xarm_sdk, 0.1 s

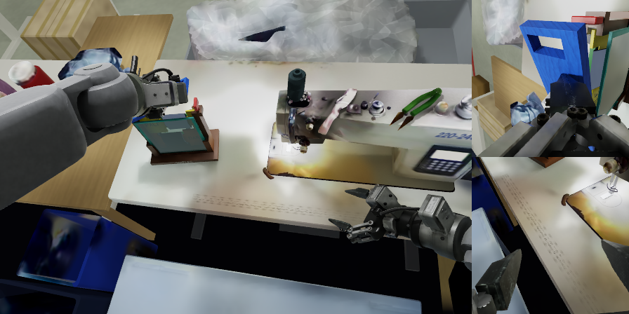R 384 -103 151, 40 68 -61, 86 -51 0, 78. L 603 292 293, 62 5 -78, -78 -6 -62, 0. Camera 154 -2 870, 44 18 -88, 8 -98 -16
right.set_servo_cartesian([384.1, -103.5, 151.0, -179.6, -52.2, 59.3])
right.set_gripper_position(754)
left.set_servo_cartesian([602.8, 292.5, 293.5, -141.3, 0.1, -85.7])
left.set_gripper_position(0)

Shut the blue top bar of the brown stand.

right.set_servo_cartesian([384.1, -103.5, 151.0, -179.7, -52.2, 59.3])
right.set_gripper_position(753)
left.set_servo_cartesian([599.7, 281.8, 265.6, -142.1, 0.2, -86.0])
